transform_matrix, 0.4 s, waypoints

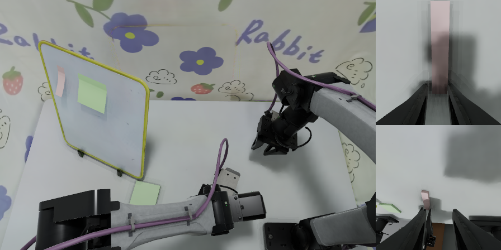R 228 -202 96, -27 31 -91, -38 -90 -20, 33. L 97 -78 21, 23 -9 -97, -42 -91 -1, 26. Camera 48 -5 710, 38 1 -93, 2 -100 -1
right matrix: 0.886 -0.381 -0.266 0.228 -0.295 -0.904 0.311 -0.202 -0.359 -0.197 -0.912 0.096; gripper: 0.033
left matrix: 0.878 -0.422 0.227 0.097 -0.412 -0.907 -0.091 -0.078 0.245 -0.014 -0.970 0.021; gripper: 0.026

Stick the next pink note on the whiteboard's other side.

right matrix: 0.885 -0.381 -0.268 0.227 -0.295 -0.903 0.312 -0.202 -0.361 -0.197 -0.912 0.096; gripper: 0.034
left matrix: 0.877 -0.418 0.235 0.097 -0.408 -0.908 -0.095 -0.079 0.253 -0.013 -0.967 0.019; gripper: 0.017
